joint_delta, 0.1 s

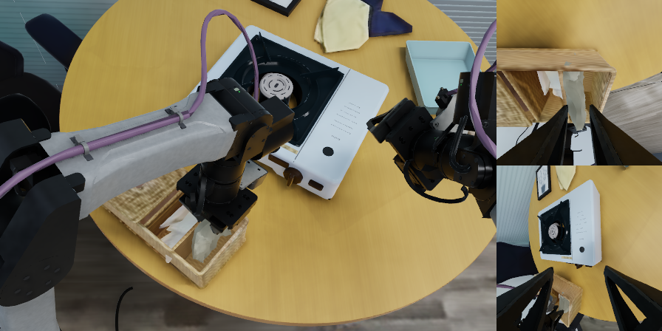R joints 7 79 65 -36 -15 43, 365 -185 215, 58 33 -74, -33 -74 -58, 69. L joints -41 108 87 -79 2 -11, 229 63 117, -17 9 -98, -49 -87 0, 28. Camera -17 6 749, 49 2 -87, 15 -99 6

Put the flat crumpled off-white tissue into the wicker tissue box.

R500500500500500500501 L493410528453491492515
